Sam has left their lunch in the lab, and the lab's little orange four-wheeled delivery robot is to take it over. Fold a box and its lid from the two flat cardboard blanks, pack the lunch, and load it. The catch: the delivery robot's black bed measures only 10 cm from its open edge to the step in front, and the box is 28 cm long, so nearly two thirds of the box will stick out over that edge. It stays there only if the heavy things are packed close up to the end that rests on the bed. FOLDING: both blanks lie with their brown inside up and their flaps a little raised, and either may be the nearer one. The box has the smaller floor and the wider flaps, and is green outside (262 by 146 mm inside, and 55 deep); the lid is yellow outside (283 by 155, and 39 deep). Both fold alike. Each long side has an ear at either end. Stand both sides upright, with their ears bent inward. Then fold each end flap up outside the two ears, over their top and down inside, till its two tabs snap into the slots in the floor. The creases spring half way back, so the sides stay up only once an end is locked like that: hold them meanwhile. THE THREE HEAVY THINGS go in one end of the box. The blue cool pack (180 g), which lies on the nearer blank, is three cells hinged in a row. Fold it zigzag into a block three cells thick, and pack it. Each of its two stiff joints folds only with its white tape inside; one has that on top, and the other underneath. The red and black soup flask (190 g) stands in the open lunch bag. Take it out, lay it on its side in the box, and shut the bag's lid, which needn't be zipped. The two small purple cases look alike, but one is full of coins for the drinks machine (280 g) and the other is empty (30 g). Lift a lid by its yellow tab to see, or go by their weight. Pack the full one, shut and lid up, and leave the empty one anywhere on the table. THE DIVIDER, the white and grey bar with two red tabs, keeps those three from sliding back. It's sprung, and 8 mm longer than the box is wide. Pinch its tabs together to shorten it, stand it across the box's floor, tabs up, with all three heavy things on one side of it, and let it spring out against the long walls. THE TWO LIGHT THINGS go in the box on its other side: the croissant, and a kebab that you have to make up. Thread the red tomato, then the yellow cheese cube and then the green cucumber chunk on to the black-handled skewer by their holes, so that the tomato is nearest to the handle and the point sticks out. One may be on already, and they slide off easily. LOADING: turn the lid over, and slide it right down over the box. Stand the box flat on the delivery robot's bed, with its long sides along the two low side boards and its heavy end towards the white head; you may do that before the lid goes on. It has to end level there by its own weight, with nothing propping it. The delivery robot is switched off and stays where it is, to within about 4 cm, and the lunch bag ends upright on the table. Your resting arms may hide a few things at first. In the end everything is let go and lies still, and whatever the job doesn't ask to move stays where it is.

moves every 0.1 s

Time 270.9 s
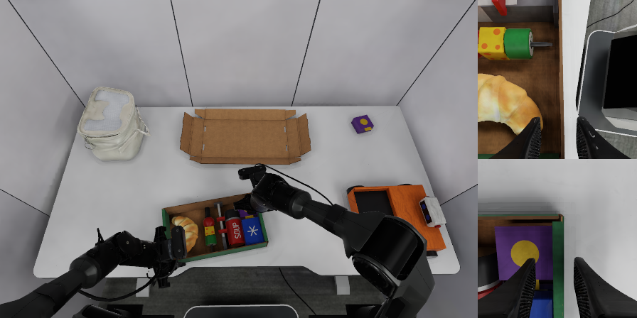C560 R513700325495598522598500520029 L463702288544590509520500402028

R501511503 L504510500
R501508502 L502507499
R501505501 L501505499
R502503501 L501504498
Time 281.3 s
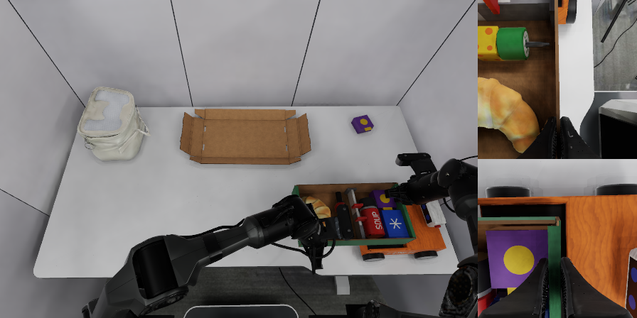C560 R607681324499598520600500504009 L551681294543590500504499400003

R505507504 L507511502
R504507504 L506511502
R503507503 L505512501
R503507503 L505512501
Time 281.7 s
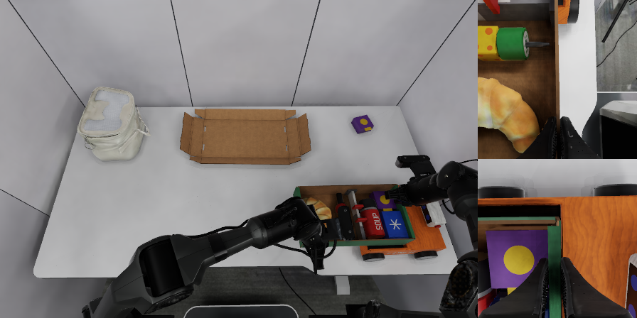C560 R608684324499598521600500504009 L553684294543590501504499400003

R502504503 L504509501
R501504503 L503508501
R501504502 L503509501
R501504502 L503509501
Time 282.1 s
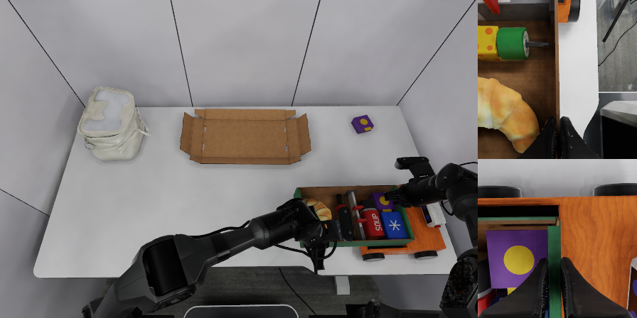C560 R609687325499598521600500504009 L553686294543590501504499400003

R501504502 L502509501
R500504502 L502509501
R500504502 L502509501
R500504502 L502509501
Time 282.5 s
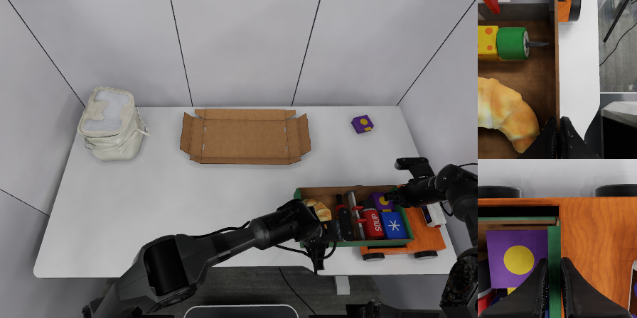C560 R609687325499598521600500504009 L554687295543590501504499400003

R500503502 L502508501
R500504501 L501507501
R500504501 L501507501
R500504501 L502507501
R500503501 L502507500
R500503501 L502507501
R500503501 L501507501
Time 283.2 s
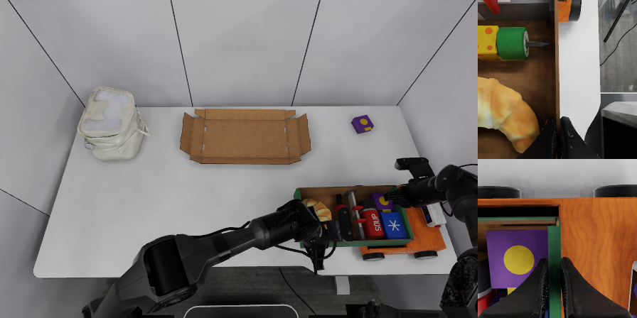C560 R609687325499598522600500504009 L554688295543590501504499400003

R500503501 L501507501
R500503501 L501507501
R500503501 L502507501
R500503501 L502506500
R500503501 L501505500
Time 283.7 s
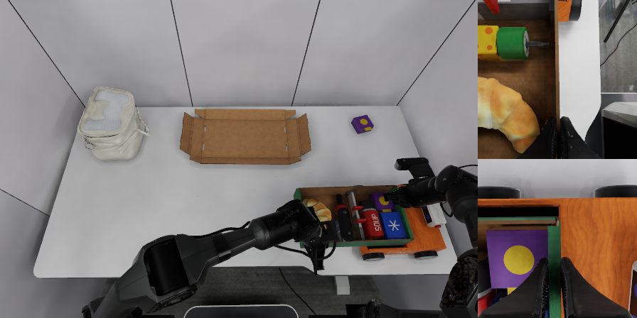C560 R609687325499597522600500504009 L554688295543590501504499400003

R500503501 L501506500
R500502501 L501506500
R500502501500500500522 L501505501500500499528
R500502500500500500522 L500505501500500499528
R499497499500500500517 L500498501500500499519
R497493495 L501490501
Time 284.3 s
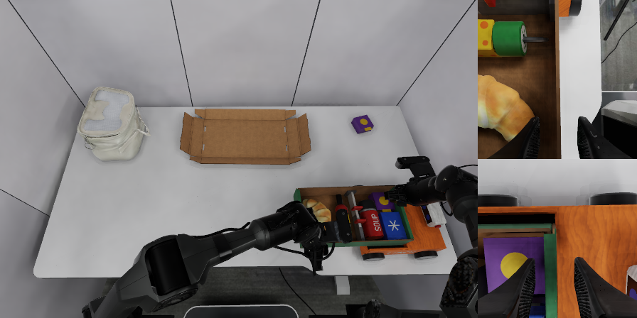C560 R610687326500597525600499504029 L553690294542591501504499400029

R495481494497499501500 L499476501
R494468495497498501500 L498464501
R477469500499488499500 L480465498499501502500
R461477505501478497500 L463471497499500505500
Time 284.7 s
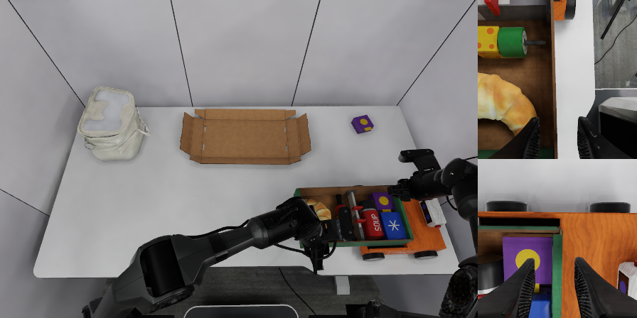C560 R606678328499596527600498509030 L551683293541591499503498400029

R444488511503467495500 L444484494499500508500
R437493516505461493500 L433496494499500511500
R433496518507458493500 L428501492498500511500
R432498519508459493500 L427502492498501510500
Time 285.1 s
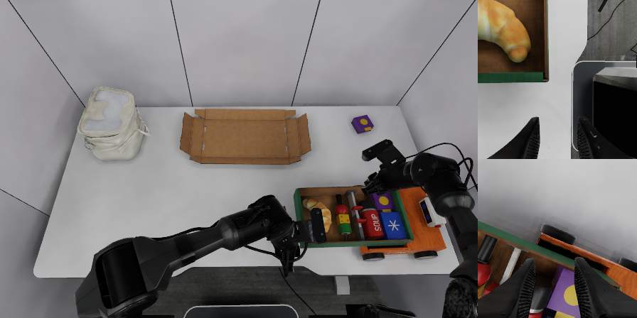C560 R586675335493594534586488549030 L530682291530595497505496400029

R431499519508460493500 L427502491499500509500
R431500519509461493500 L427502491499500508500
R431501521509463493500 L428502491499499507500
R431499523510464493500 L428502492499498506500
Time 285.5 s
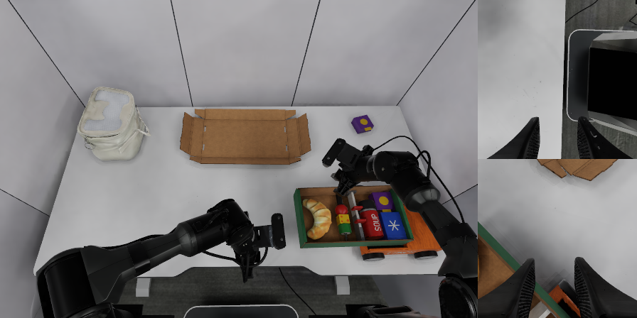C560 R566675340485591539561477576030 L509683288522598496506494400029

R431498524511466493500 L428503492499496506500
R431499523512467494500 L428504491500495505500
R433501523512469494500 L429504491500493504500
R433503522512471494500 L429505491501492503500
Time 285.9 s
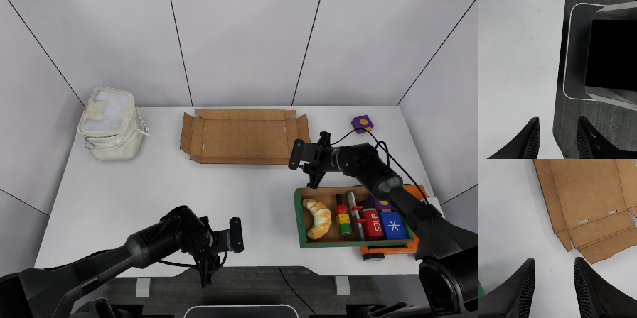C560 R544675349474586545527462588030 L485684285516599496514494401029

R438512520510477495500 L429505491502489501500
R442520519509481496500 L429505490503486501500
R450535517506487497500 L429506490506481499500
R456545515503492498500 L430506491508477498500
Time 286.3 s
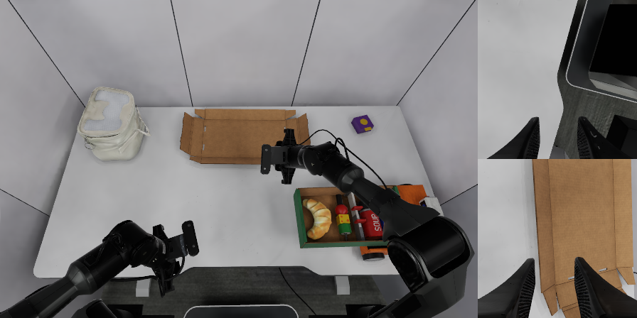C560 R522683356466581548504451587030 L459686282516599504534499406029

R460554514501496499500 L430507491512469497500
R462558513 L430507491516463497500
R475540508 L430507491518454500500
R488520503 L435507491516453502500
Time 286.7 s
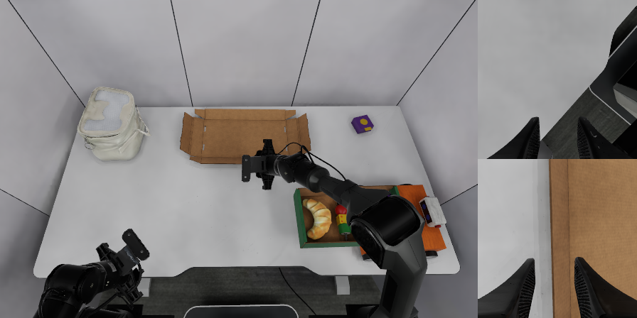C560 R512699359465581547502450587030 L435687280510595529573513433029

R496504501 L454505492511464502500
R498499501 L453506491498461502500
L448506490487454499500
L439509489480451493500
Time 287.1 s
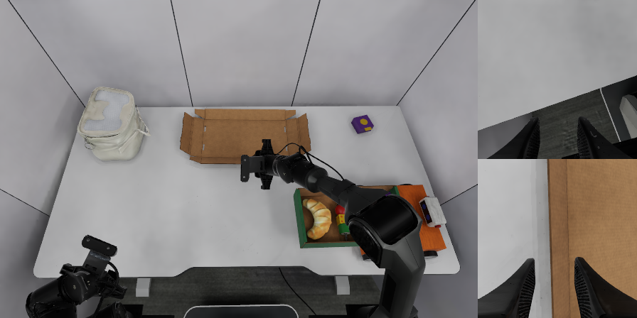C560 R511699360465580548502450586030 L418690276494597525596513475029

L433508490478453489500
R500501498 L436518493483465491500
R500502497 L441528495488476493500
R500503497 L462523497494487497500
